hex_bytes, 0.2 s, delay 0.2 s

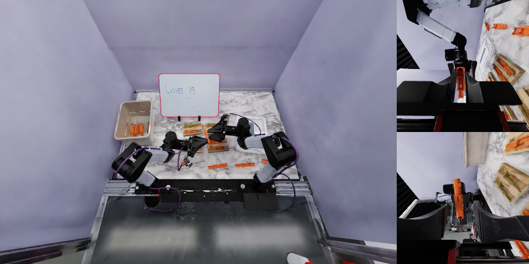R 63 773 429, -99 4 15, 3 100 -5, 67. L 38 767 372, 99 0 -15, 0 100 -1, 22. Camera 957, 0 87 49, 100 0 0

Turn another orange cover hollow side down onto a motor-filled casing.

8008008008008008003797F97E480781080581EFFF
